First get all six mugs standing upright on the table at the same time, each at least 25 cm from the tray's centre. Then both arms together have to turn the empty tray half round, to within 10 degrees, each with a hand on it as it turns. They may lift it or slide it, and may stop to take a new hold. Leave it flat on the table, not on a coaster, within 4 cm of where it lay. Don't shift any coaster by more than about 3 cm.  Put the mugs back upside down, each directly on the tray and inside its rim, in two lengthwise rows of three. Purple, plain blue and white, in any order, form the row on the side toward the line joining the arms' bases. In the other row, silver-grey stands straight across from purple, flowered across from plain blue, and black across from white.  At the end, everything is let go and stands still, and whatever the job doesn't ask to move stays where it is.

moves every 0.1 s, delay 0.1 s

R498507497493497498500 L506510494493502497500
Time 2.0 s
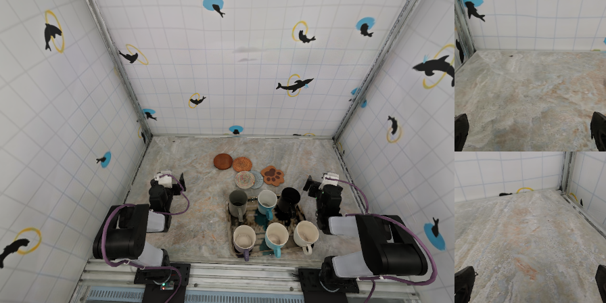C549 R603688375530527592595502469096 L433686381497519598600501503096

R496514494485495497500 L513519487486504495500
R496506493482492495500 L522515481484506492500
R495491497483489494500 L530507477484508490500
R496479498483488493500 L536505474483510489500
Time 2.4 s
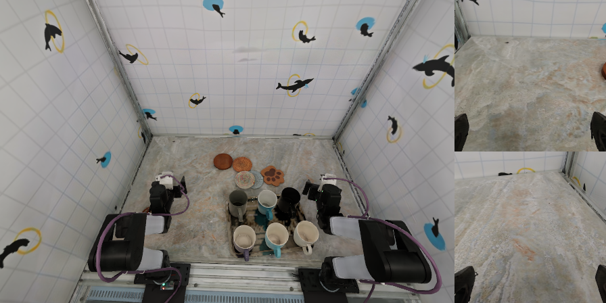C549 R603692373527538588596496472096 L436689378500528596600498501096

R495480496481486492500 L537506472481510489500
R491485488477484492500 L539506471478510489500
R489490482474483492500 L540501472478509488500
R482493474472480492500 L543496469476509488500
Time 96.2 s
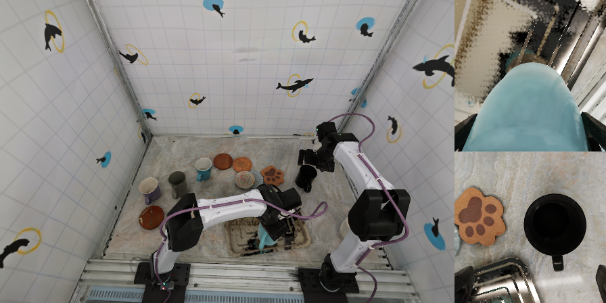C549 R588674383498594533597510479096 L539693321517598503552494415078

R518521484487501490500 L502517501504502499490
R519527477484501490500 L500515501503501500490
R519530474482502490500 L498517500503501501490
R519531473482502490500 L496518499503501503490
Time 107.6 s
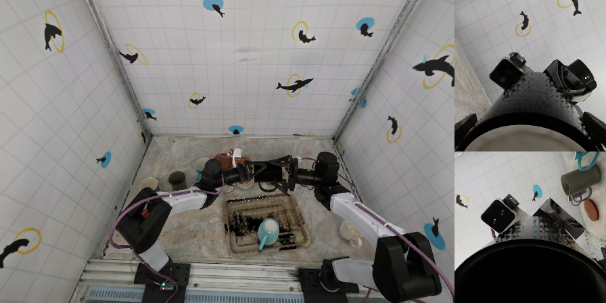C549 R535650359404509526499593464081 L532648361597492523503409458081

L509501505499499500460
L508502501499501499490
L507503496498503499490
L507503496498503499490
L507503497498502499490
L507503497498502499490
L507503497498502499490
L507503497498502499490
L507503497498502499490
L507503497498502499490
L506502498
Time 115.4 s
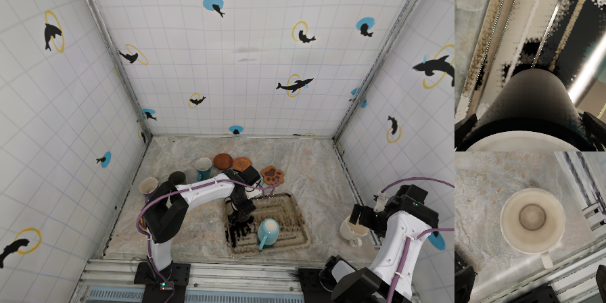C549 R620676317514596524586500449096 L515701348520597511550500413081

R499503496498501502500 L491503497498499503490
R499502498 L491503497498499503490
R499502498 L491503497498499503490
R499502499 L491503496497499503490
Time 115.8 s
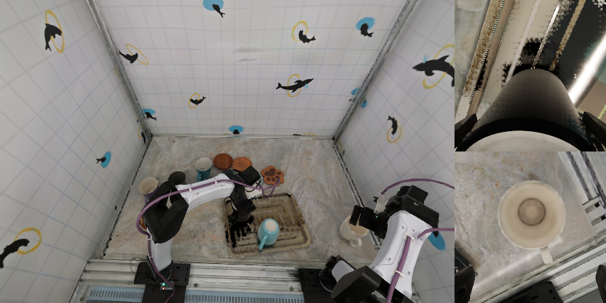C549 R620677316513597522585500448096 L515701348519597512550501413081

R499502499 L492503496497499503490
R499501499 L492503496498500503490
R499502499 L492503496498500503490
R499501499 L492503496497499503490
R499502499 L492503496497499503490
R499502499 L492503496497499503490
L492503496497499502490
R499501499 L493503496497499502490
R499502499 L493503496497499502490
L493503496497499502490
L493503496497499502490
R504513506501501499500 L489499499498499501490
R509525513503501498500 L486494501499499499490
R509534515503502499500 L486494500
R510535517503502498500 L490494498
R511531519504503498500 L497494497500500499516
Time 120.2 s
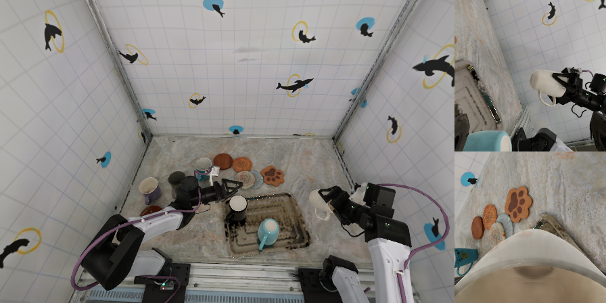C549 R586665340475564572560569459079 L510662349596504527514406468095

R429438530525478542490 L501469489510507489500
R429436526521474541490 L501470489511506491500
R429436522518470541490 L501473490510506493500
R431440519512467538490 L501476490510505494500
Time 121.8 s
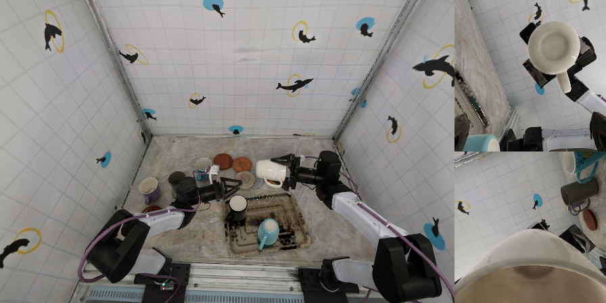C549 R538650361406512532500593464079 L510659349597498525506406467095

R494495490501494503490 L501479491509504495500
R494493490502494503490 L501479492509504495500
R494493490503494503490 L501479491509504495500
R494493490503494503490 L500479492509504495500
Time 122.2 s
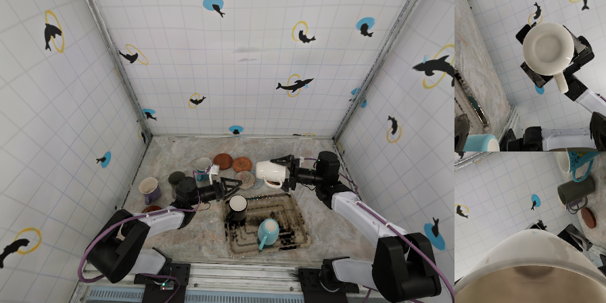C549 R538651361406513531500592461079 L510659349597497524506406466095

R494493490504494503490 L500480493508503495500
R494492490504494503490 L500480493508503495500
R494492490504494503490 L500481494508503495500
R494491490504494503490 L500481494508503495500
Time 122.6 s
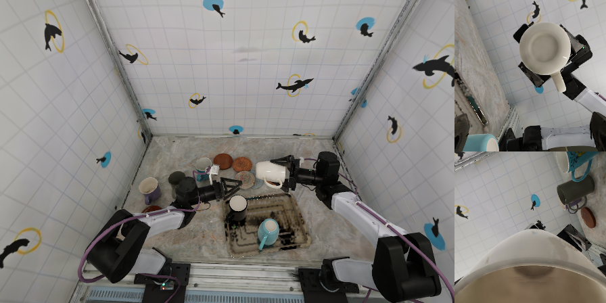C549 R538652361406513531500592461079 L510659348597497524505406466095

R494491491504494503490 L500481494508503495500
R494491491504494503490 L500482494507503496500
R494491490504494503490 L500483494507503496500
R494491490505494503490 L500483494507502496500
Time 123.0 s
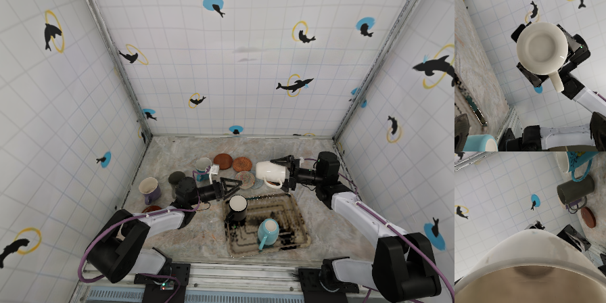C549 R538652361406513531500592461079 L510658348597496523505407465095

R494491491505494503490 L500483495507502496500
R494491491505494503490 L500483495507502496500
R494491491505494503490 L500483495507502496500
R494491491505494503490 L500483495507502496500
R494491491505494503490 L500483495507502496500
R494491492505494502490 L500484495506502496500
R496490494505496502490 L500486495505502497500
R498492497505497501490 L500489496504501497500
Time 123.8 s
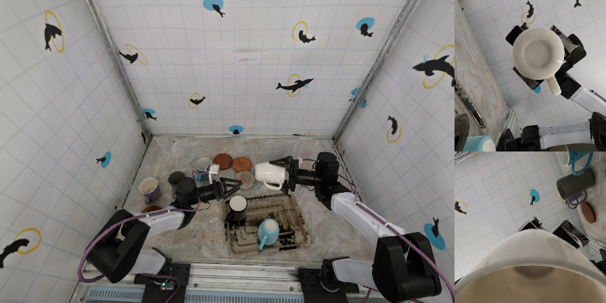C549 R536651359405512527500592460079 L510656347597494522502408462095

R499492499505499501490 L500491497503501498500
R499492499505499501490 L500491497503501498500
R499493500504499501490 L500493498
R499493500504499501490 L500493498
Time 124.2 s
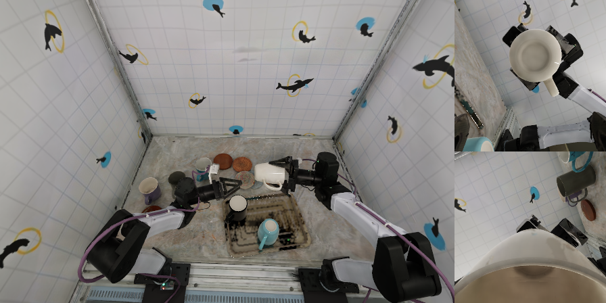C549 R536651359404512527500592461079 L510656347597493522502408461095

R499493500504499501490 L500493498
R500493500504499501490 L500494498
R500493500504500501490 L500494498
R500493500504500501490 L500494498
R500493501504500501490 L500494498
R500493500504500501490 L500494498
R500494500504500501490 L500494498
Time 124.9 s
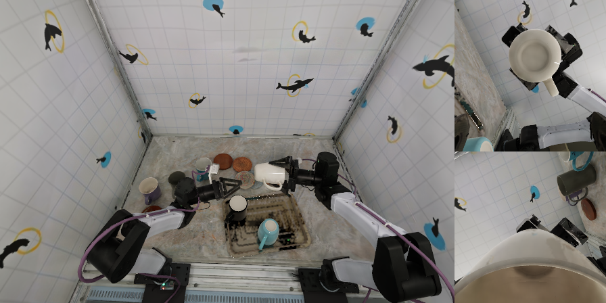C549 R536651359404511526500592461079 L510655347597492521501408461095

R500494501504500501490 L500494498
R500494500504500501490 L500495499
R500494500504500500490 L500496499
R500494500504500500490 L500497500
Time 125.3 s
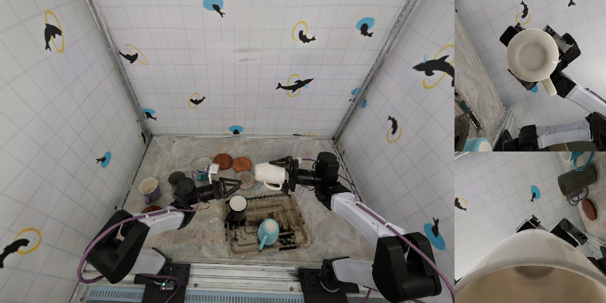C549 R536651359404511526500592461079 L510655347597492521501408460095

R500495500504500500490 L500498500
R500494500504500500490
R500495500504500500490 L512493509501497500500
R500495500504500500490 L524488517502493499500
R500495500504500500490 L535488520502493500500
R500494500504500500490 L541498521499494502500
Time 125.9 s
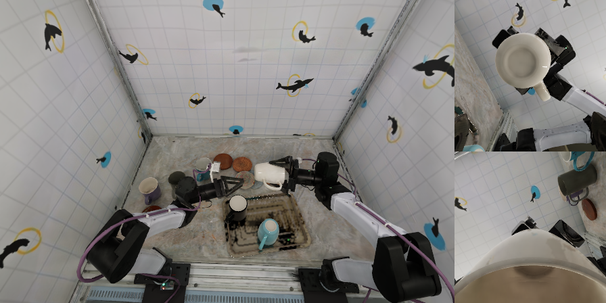C549 R536651359404511526500592461079 L514651347597489521498410457095

R500494500504500500490 L540508521497494505500
R500495500504500500490 L539511520496495506500
R500495500504500500490 L537507523497496505500
R500494500504500500490 L536503526498496504500
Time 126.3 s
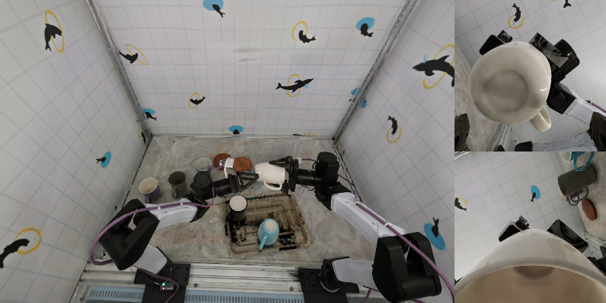C549 R536651359404511526500592461079 L526648350597489521499410457095

R500495500504500500490 L529501529498496503500
R500495500504500500490 L523498528499496503500
R500495500504500500490 L515500521500497503500
R500495500503500500490 L510503514500497503500
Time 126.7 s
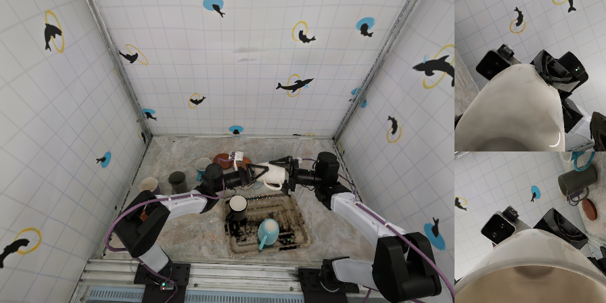C549 R536651359404511526500592461079 L534647356597490522500409458095

R500495500503500500490 L506506509500497502460
R500495500503500500490 L505506508500497502460
R500497501 L505501506502498501460
R500497502 L505499504502499500460
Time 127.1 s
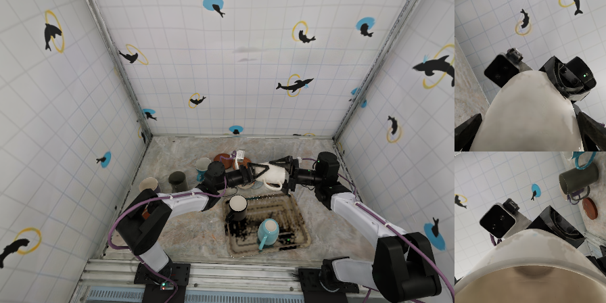C549 R536650358404510525500593462079 L534648358597493524503408460074

R500497502 L505499504502499500460
R500497502 L505499504502499500460
R500497502 L504501499502501500490
R500497502 L504503495501503499490
R500497502 L503503495501503499490
R500497502 L503503496501503499490
R500497502 L503503496
R500497501 L503503496
R500497501 L503503496
R500497501 L503503496
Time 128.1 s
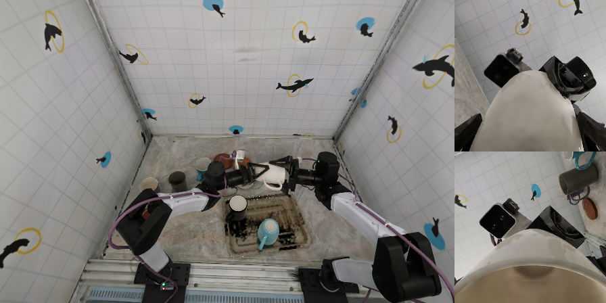C549 R536650358404510526500593463079 L534648358597493524503408460074

R500497501 L503503496
R500496501 L503502495
R500496500 L503502495
R500496500 L503502495
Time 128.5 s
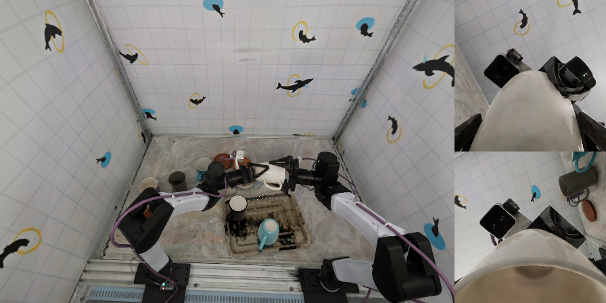C549 R536650359404511526500593463079 L535648359597492523502409459074

R500496500 L503502495
R500496500 L503502495
R500496500 L503502495
R500496500501500501518 L502502495
R500496500501500501518 L502502495
R500496500500500501516 L502502495
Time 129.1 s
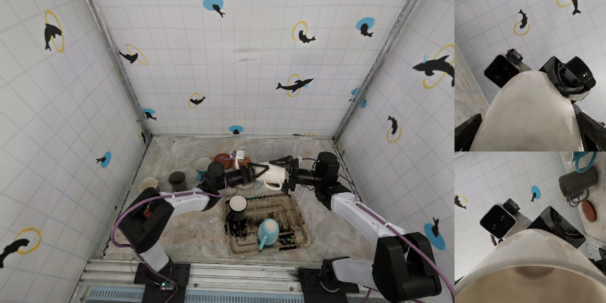C549 R536650359404510526500593464087 L535649358597492522501409459074

L500498500
L499498501
L499498501
R509503495498497499500 L487507501498498503490
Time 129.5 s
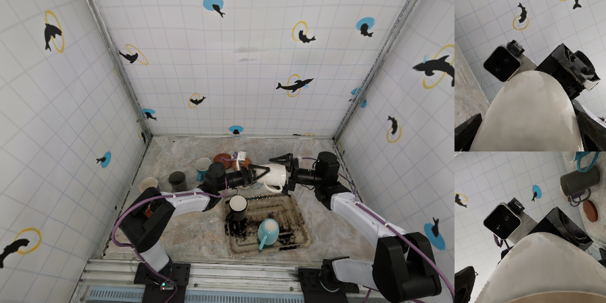C549 R536650359404510526500593464096 L535649357598492520501408460074

R516506490498495497500 L475516502496498507490
R532502497503498496500 L467521494495496513490
R549493509511503496500 L462522487495495519490
R552490519522510493500 L466525480495495525490
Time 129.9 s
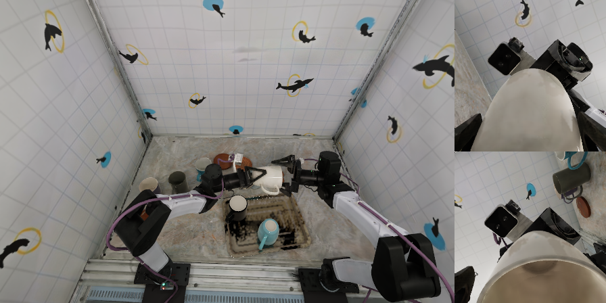C549 R541651358404513525503593463096 L531650355598495520503408460074

R547493522530514490500 L472533475493496530490
R530505517531515488500 L477533476495497532490
R522511520531518487500 L477527476498497532490
R517515521531520489500 L479520474502499532490
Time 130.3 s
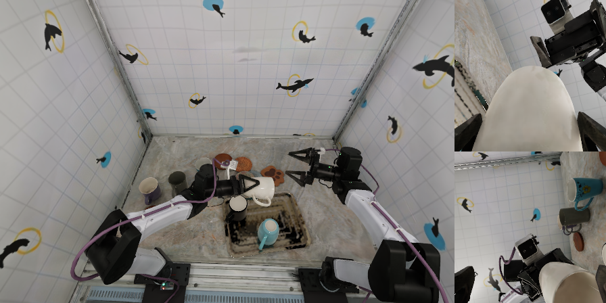C549 R554646365410511542508599491096 L523658346596520519526410465073

R517513523531522491500 L479511475506500533490
R515511522530522494500 L477506475509503534490
R514508520528521495500 L475505474510505536490
R512509518524518497500 L473507472511509538490
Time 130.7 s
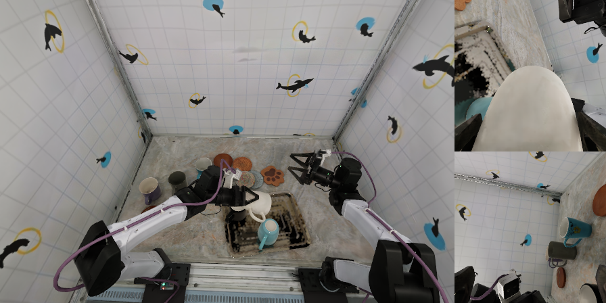C549 R558649370420504560517597516096 L520663337587548514549422462073

R511513518520516499500 L470508470512512540490
R510520516513513500500 L469509470513515541490
R508522513508511500500 L469513471512517543490
R506517508505508500500 L469516473512519543490
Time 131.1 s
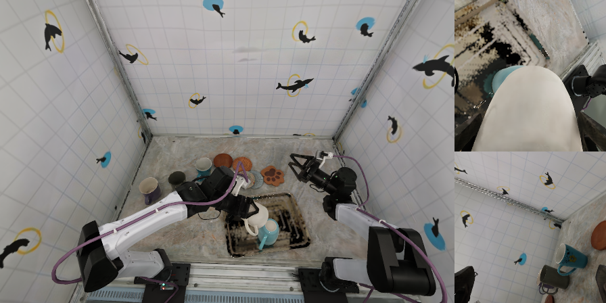C549 R560650374427493568521592532096 L518664326570571509563446445073

R505514505502506499500 L469516475512520542490
R505516503499505499500 L474517480514521538490
R504518503497504499500 L481517484515522534490
R504520502496504499500 L486534492513520529490
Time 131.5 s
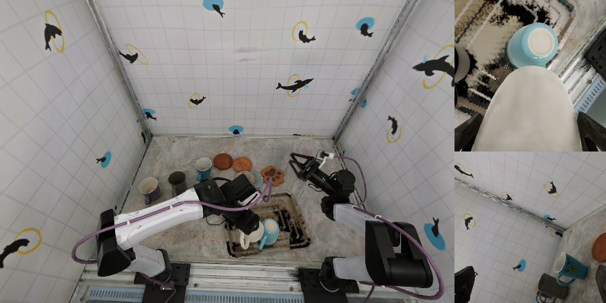C549 R560649375430488570522590537096 L517669317544590504561473425073

R504521502496504499500 L489548499511517525490
R504521502495504499500 L485556508508510520490
R504522502495503499500 L483560514506505516490
R503522502495503499500 L485547516506502511490
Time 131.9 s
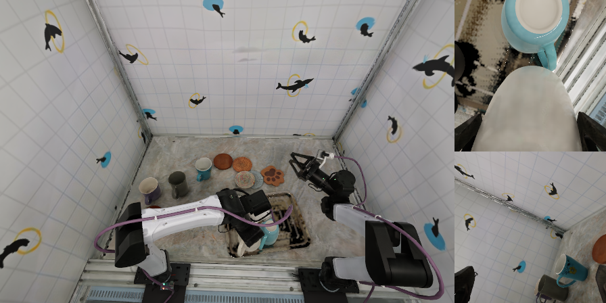C549 R560649375430487570522590538096 L518684313527596503551489415073

R503522502495503499500 L489533517506501507490
R503522502495503499500 L492520516506500505490
R503522502495503499500 L491516516505500505490
R504522502495503499500 L488515515504499506490
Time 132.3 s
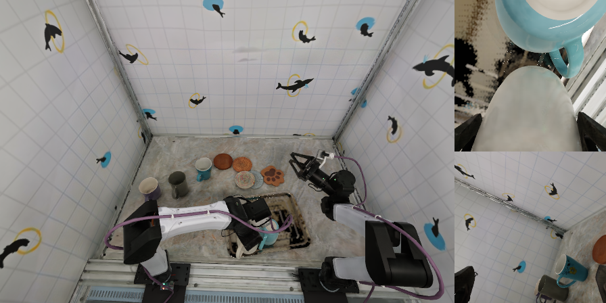C549 R560649375430488571522590538096 L519696315524597504549492413073

R503519502495503499500 L485516514504499507490
R502513502497502499500 L482517513503499508490
R502508502 L481517512503499508490
R502508502 L481513511503498508490
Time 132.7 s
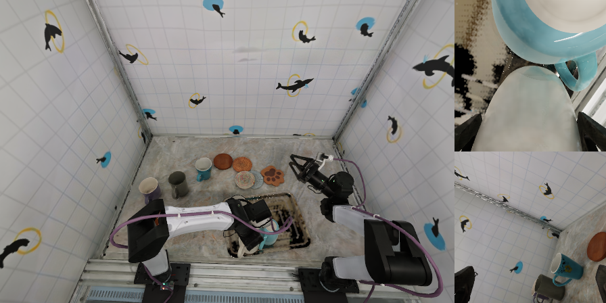C549 R561652375431489572523591535096 L520700316526596505548492413073

R501508501 L479512509502499510490
R502508501 L476511509503499512490
R502508501 L475511511504498513490
R501509501 L475511511504498513490
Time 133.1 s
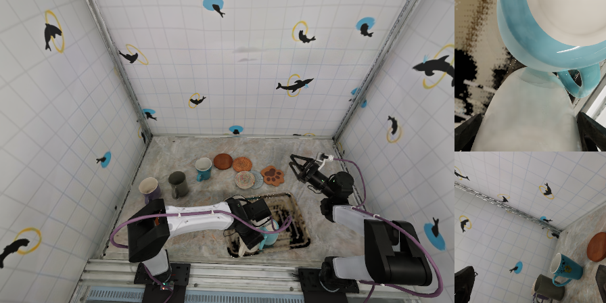C549 R561652375431489572523591535096 L521700317527596506548492413073

R501508501 L475511511504498513490
R501508501 L475509509503498512490
R501508501 L475509509503498512490
R501508501 L476508508502498512490
R501508501 L476508508502498512490
R501508501 L476508508502498512490
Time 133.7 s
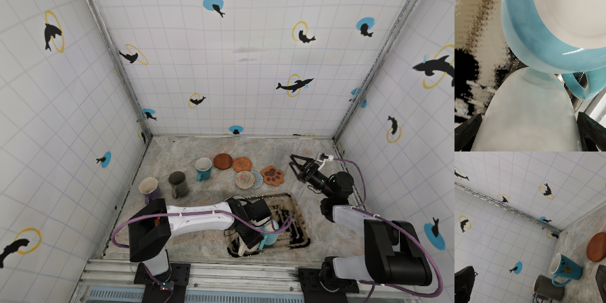C549 R561652375431489572523591535096 L521700317526596507549493413073

R501507501 L476508508502498512490
R501506501 L476508508502498512490
R501504501 L476508508502498512490
R501504501 L477508507502499511490
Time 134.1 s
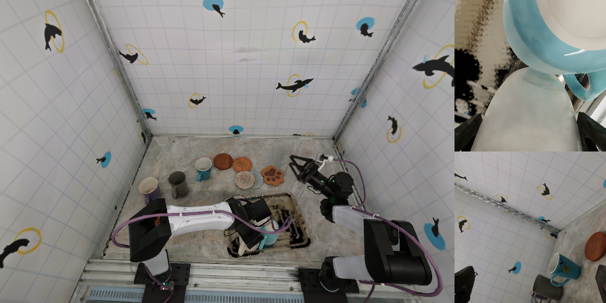C549 R561653375432490572524591535096 L521700318525596508549494413073

R501503501 L478507503501499510490
R501503501 L481506498499500509490
R501503501 L483506494497500507490
R501503501 L485505493497500507490
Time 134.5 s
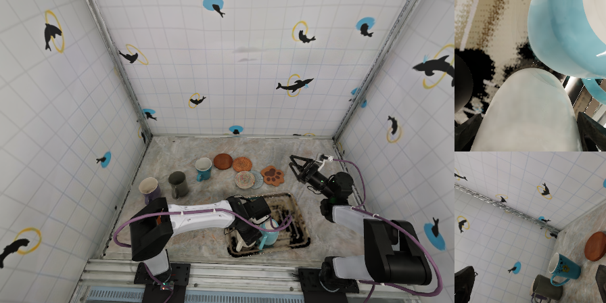C549 R561653375432490572524591535096 L519701321522597513550500413073

R501503501 L485505493496500506490
R501503501 L485505492496499506490
R501503501 L486505492496499506490
R501502500 L486505492496499506490
L486505492496499506490
L486505492496499506490
L486505492496499506490
L486505492496499506490
L486505492496500506490
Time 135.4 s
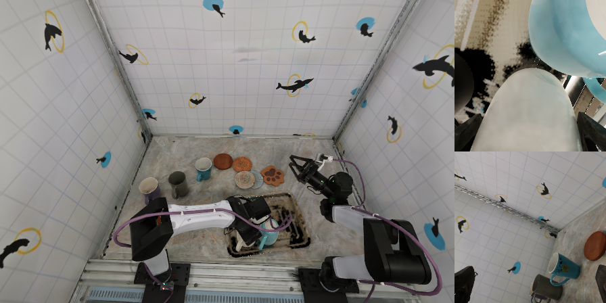C549 R561654375432491572524591534096 L519701322521597513550500413073

L488505493496500505490
L489504493497500504490
L490504493497500504490
L490504493497500504490
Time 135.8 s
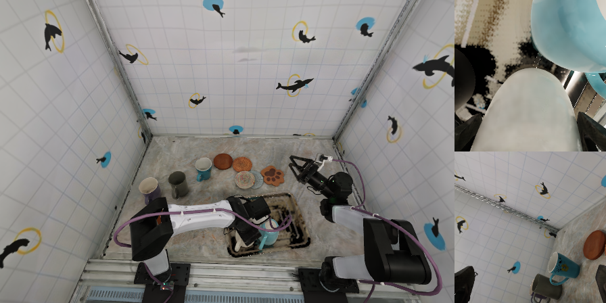C549 R561654375432491572524591533096 L518701321520597513550501413073

L490504493497500504490
L491504493497500504490
L491504493497500504490
L491504493497500503490
L491504493497500503490
L492504493497500503490
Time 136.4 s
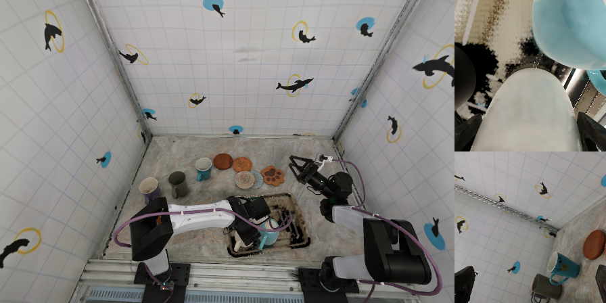C549 R561654375432491572524591533096 L517701321519597513550502413073

L492504493497500503490
L493504493497500503490
L493504493497500503490
L493504493497500503490
L493504493497500502490
L493504493497500502490
L493504494497500502514
L493504493497500502511
L493504493497500502510
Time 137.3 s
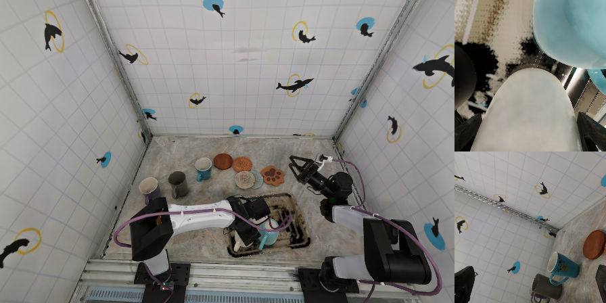C549 R561654375432491572524591533096 L516702321517598512550502413079

L504498498
L514494502501500493500
L516493504501500492500
L517493504502500492500
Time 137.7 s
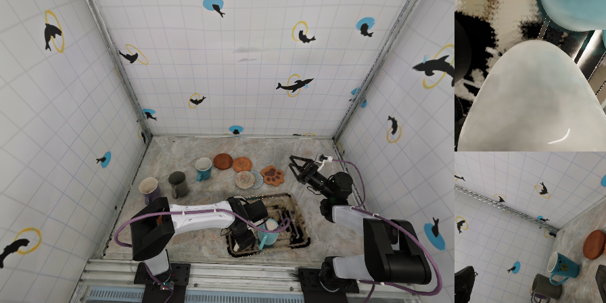C549 R561654375432491572524591533096 L511704319509599509550503413084

L518493504502500492500
L510479500501500494500
L502465496499500497500
L503440503501498494500
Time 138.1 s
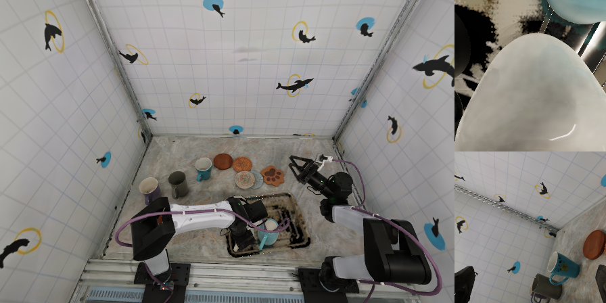C549 R561654375432491572524591533096 L509704318505600507550504413084

L509417512504496488500
L499419534506487484500
L484432549507480485500
L469455561506474489500
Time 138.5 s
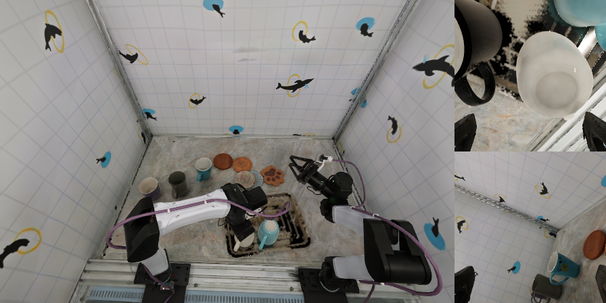C549 R561654375432491572524591533096 L506687324507599509557503418084

L466468565506473491500
L468471568507473490500
L470472571509473490500
L471474574510473491500
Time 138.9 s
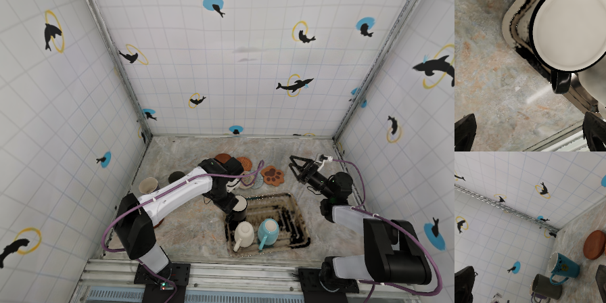C549 R561654375432491572524591533096 L490681343504599510580503441084

L471478575510473493500
L469478577510472494512
L467477579511472495512
L470477578513473495507
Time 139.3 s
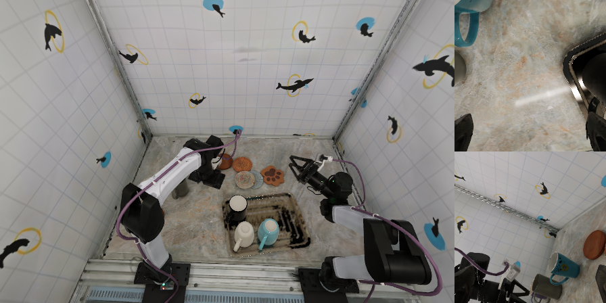C549 R561654375432491572524591533096 L476678365501599512595503469092

L473479576515474495500
L484490556513480496500
L492500539511484497500
L501498525510491497500
